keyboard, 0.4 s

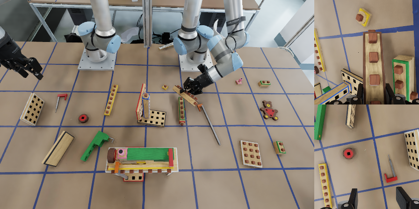R -480 475 394, 0 100 0, -99 0 15, 58. L 184 701 485, -69 71 -13, 72 68 -14, 32. Camera 809, 4 87 50, 100 -4 0

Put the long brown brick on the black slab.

R> a23 r2 w2 L> a5 r3 s6 k3 e3 j1 x32
